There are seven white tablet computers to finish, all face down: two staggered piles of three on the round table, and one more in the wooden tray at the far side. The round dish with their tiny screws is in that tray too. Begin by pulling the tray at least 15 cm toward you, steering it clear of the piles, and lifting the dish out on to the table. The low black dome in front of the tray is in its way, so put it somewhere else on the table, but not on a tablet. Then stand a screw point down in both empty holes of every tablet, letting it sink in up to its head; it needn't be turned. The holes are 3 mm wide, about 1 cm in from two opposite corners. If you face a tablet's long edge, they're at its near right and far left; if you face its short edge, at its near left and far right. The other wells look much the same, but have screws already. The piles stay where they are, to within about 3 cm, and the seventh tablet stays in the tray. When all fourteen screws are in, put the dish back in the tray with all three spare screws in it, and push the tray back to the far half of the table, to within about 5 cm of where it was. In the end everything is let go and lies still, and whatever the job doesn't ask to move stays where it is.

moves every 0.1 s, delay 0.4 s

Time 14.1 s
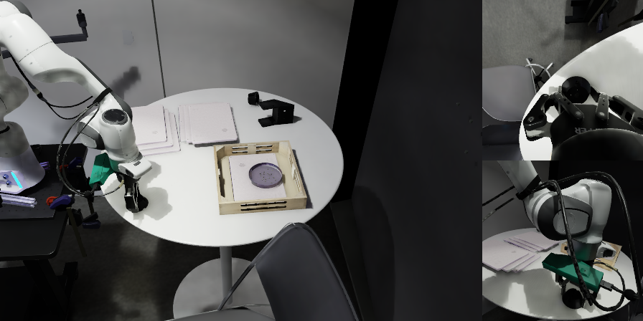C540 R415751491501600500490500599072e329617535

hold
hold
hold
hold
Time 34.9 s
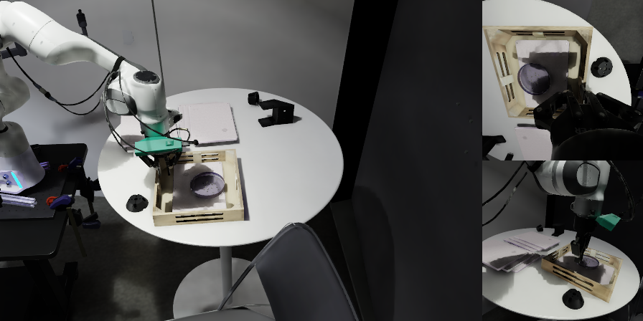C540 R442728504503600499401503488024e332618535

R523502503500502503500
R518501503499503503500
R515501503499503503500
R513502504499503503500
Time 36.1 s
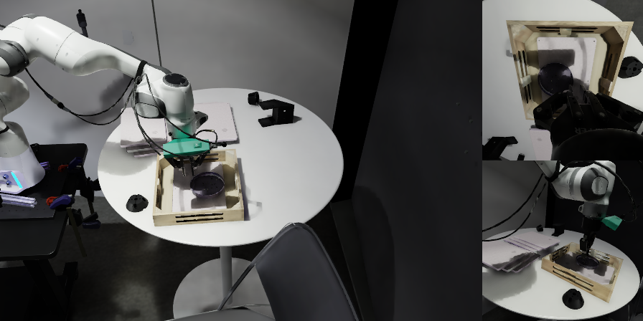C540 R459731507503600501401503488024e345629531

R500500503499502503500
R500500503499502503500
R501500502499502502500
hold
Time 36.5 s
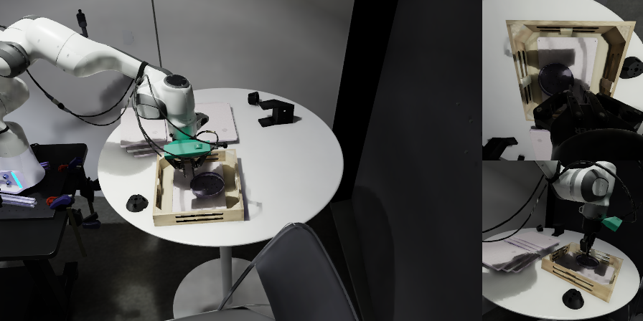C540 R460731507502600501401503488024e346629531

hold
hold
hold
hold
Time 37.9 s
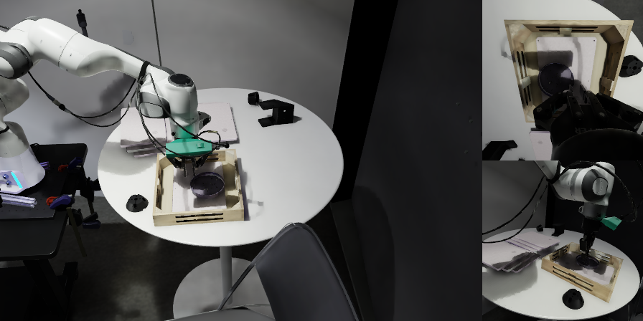C540 R460731507500600500401500488024e347630531

R507511486502470500500
R508510487503470500500
R508510487503470500500
R508510489503472499500
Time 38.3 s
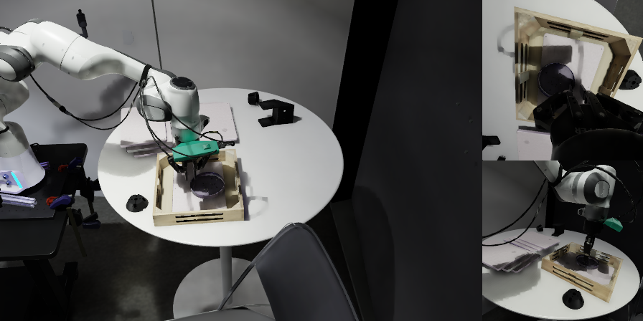C540 R461734504499600498405499468024e349632530

R508511489503473499500
R507512493503479499500
R506512495502485499500
R505510498502490499500
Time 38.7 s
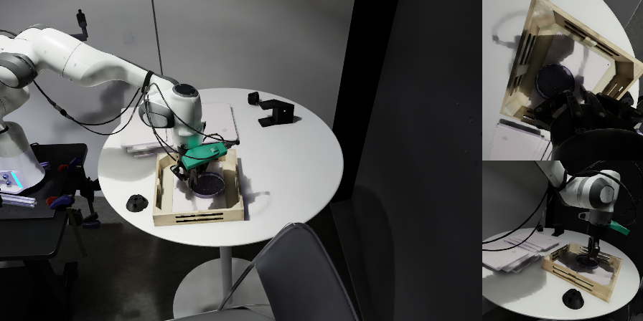C540 R463737500499600498418498443024e351635527

R504509500502493499500
R504508500502495498500
R504508500502496498500
R504508500502497498500
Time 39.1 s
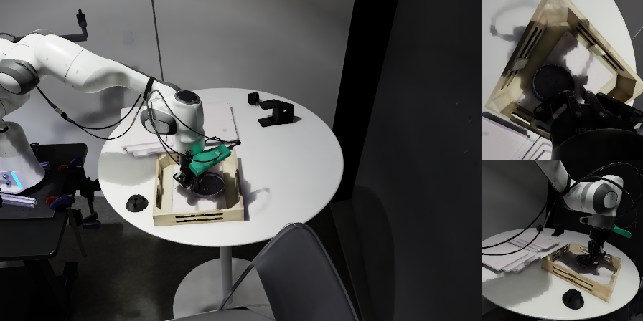C540 R464740498498600498429498430024e352638524

R505508500502497497500e498505487
R506505500502497497500e498504488
R506503500503498497500
R506502499503499497475
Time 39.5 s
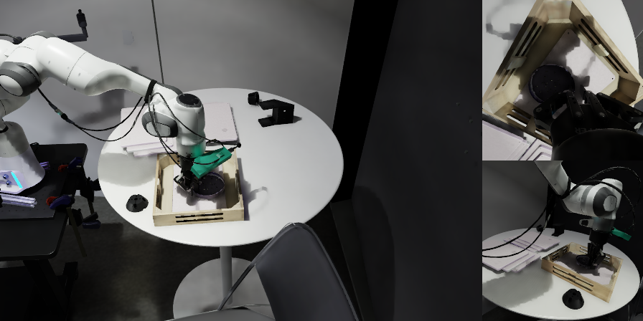C540 R463743498497600498431497428024e353639524

R506501500502499497475
R505500501502499497478
R504500501502499497488
R502501500501499498495
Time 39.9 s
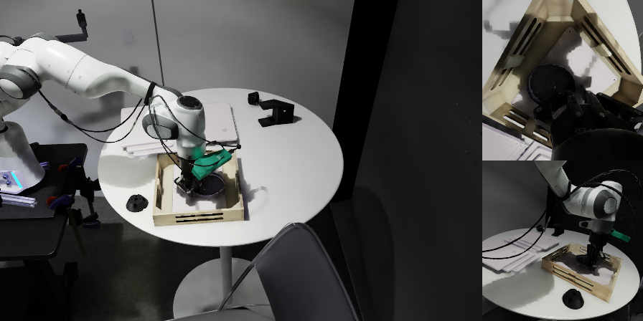C540 R463744498497600499432497427023e353640522

R501502501501499499495
R499502502500498500495
R499502502
R499502502
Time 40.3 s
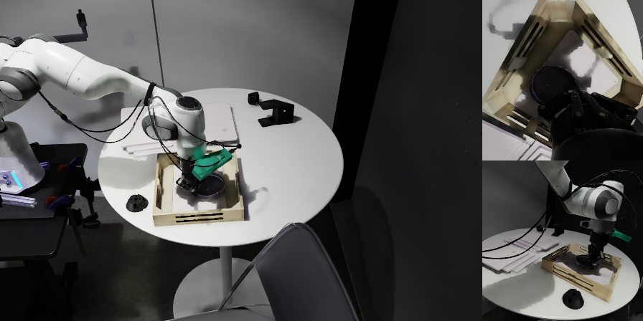C540 R465744498499600500432500427005e353641521

R498502502
R498502502
R498502502
R498502502
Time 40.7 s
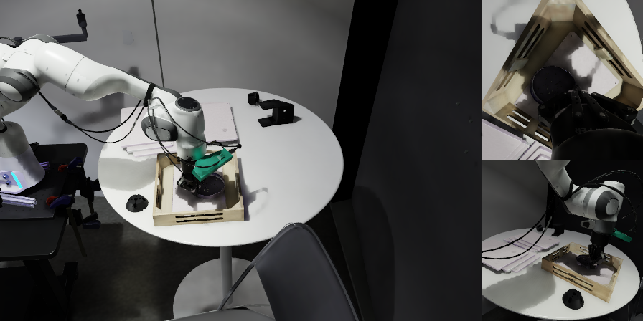C540 R465744497500600500432500426004e353641521

R498501502
R498501502
R498501502
R498501502
R498501502
R498501501
R498500501
R498498501
R497492502500503500495
R496487503500505500495
R494476504500510500495
R493466506500514500495
R489458508500519500495
R485453510500523500496
R479457511500526500496
R473463513500528500496
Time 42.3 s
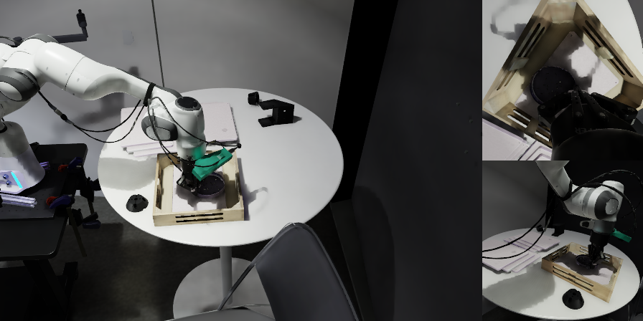C540 R465744498500600500431500427004e352640521

R467473515500530501496
R463480516500531501496
R462484516500532500496
R464485516500532498496
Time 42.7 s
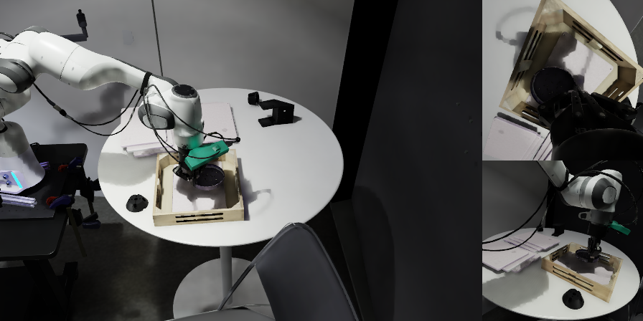C540 R463735502500600500419500441004e349635524

R465485516499533497496
R466485516499533497496
R467484517499533497496
R469484517499533497496
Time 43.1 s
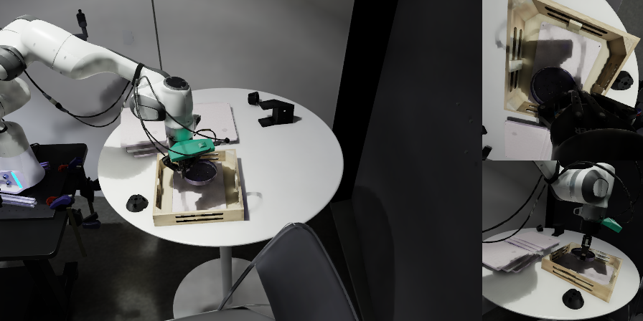C540 R454733507498600501407498463004e343628528

R471484517499533497496
R472485517499533497496
R474485517499533497496
R475485517499533497496
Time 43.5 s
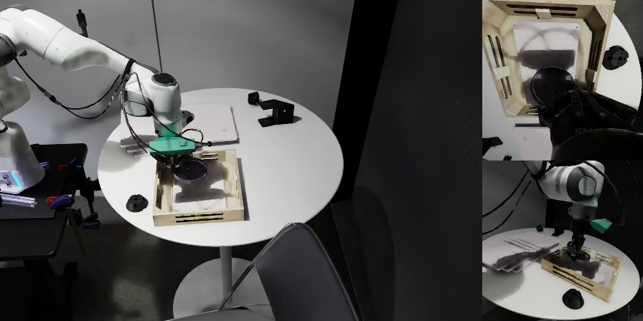C540 R445733513498600501400498491004e337622533

R477485516499533497496
R478485516499533497496
R480485515499533496496
R481485515499533496496
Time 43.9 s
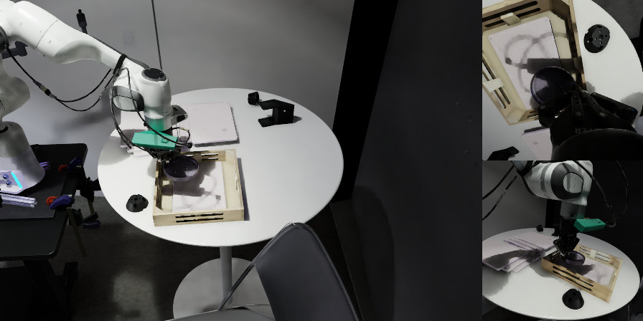C540 R436733520497600501402497519004e331617538

R482486515499533496496
R483486514499533496496
R484486514499533496496
R485486514499533496496
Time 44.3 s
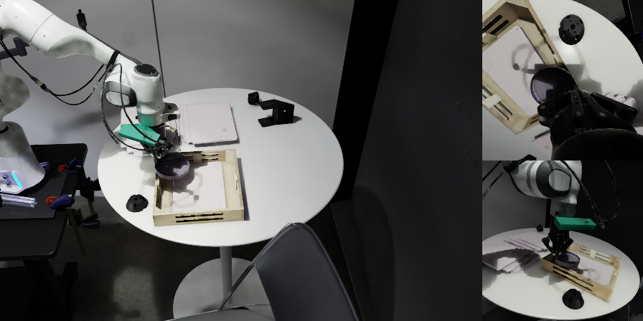C540 R429733526497600501411497546004e325614542

R486485513499532496496
R486485513499532496496
R487486512500533496496
R488486512500533496496
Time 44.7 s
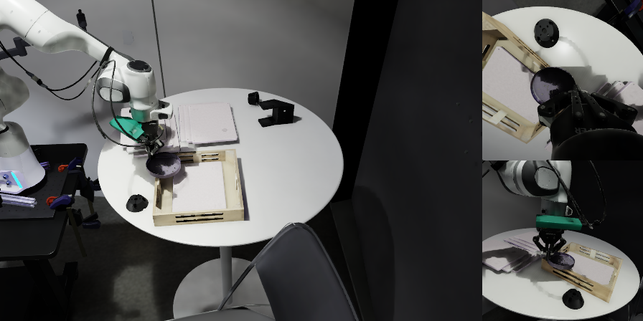C540 R423733531497600500427498569004e320612545

R489487512500533496496
R489487511499532497496
R490487511499532497496
R490487510500532496496
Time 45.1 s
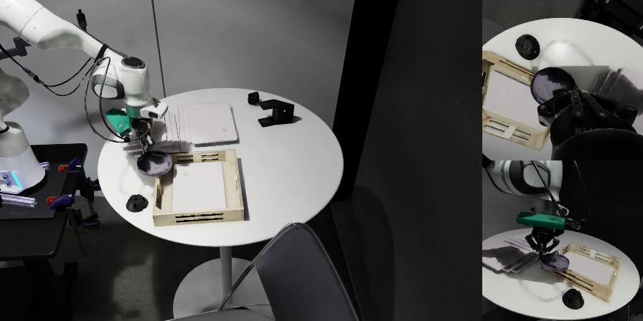C540 R418732535497600500449499586004e316611548

R491487509500533496496
R490487508500533496496
R491488507499532496496
R493490506499531496496
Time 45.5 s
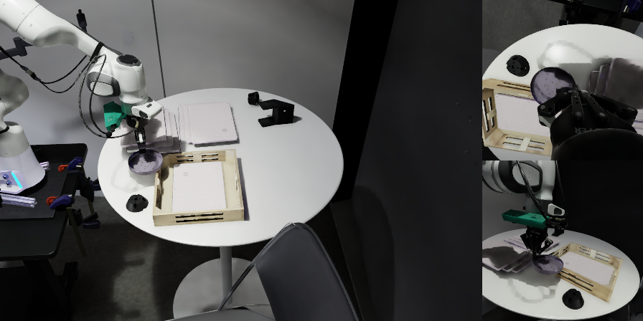C540 R414732539497600500475500597004e312610550

R497495504499530496496
R500500501500529497496
R505507498500527497496
R509513496500525497496
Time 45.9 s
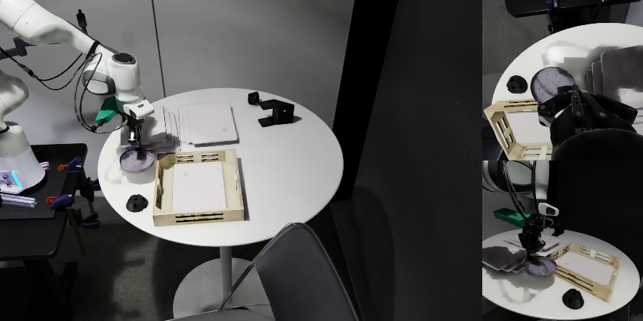C540 R410732542497600500503501600004e308609552

R512518495501521497496
R514521494500518498496
R513515493500514498496
R513512492500511498496
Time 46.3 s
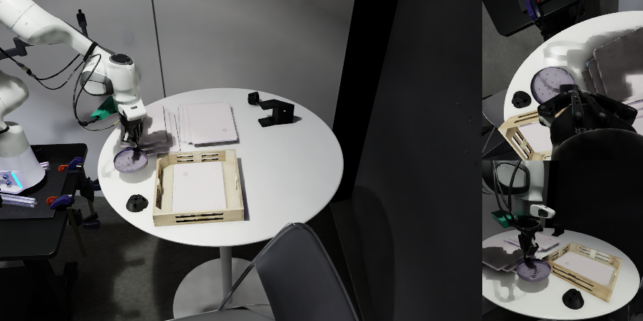C540 R408735543498600499527502596004e308609553

R512509493500509498496
R512507492499507498496
R511506493499506498496
R510505493499505498496
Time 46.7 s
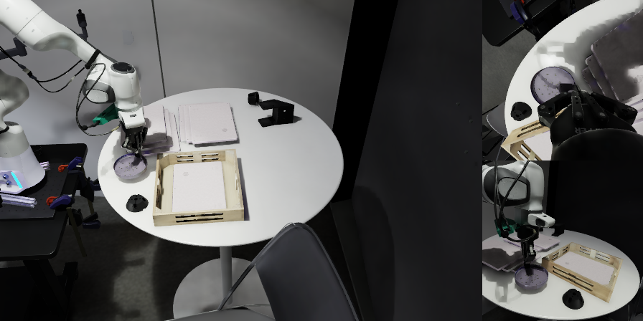C540 R409742543498600500539501592004e312610551

R510504493499505498496
R509502493499505498496
R509502493499505498496
R509502493499504498496
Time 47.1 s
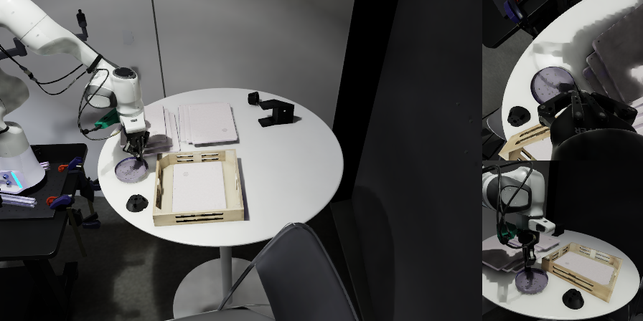C540 R409746543498600501542500591004e315610550

R509503493499504498496
R509503493500504498496
R509502493500504498496
R508502493500504498496
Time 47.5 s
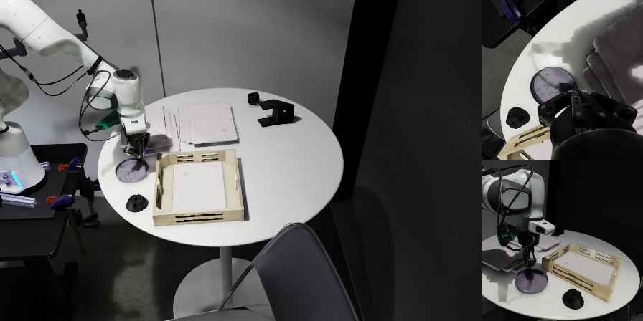C540 R410747543498600500543501590004e316611549

R508502493500504498496
R508502493500504498496
R508502492500504498496
R508502492500504499496
